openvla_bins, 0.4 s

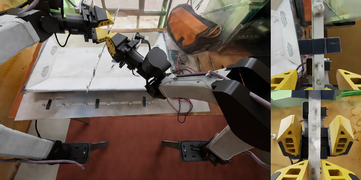R -89 -173 392, -78 -63 -4, -31 32 89, 14. L -94 -225 411, 90 -14 41, 35 -31 -88, 49. Camera 563, 0 -39 -92

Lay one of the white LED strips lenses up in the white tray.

128 129 128 128 128 128 0 128 128 129 127 130 129 0
